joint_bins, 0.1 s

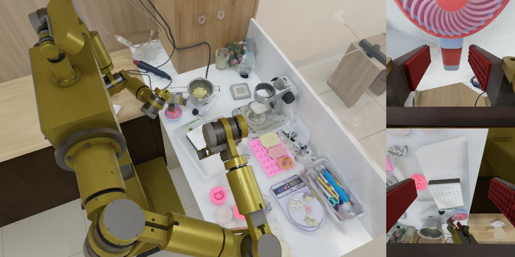R joints -31 65 -161 119 68 -89 -3, 371 -168 218, 0 31 -95, -100 0 0, 82. L joints -99 -106 165 -93 27 132 62, 361 229 54, 30 46 -83, -84 54 0, 47. Camera 103 -609 1178, 21 50 -84, 92 -38 0

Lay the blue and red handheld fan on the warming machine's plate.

128 128 128 128 128 128 128 254 132 127 125 129 135 125 132 151
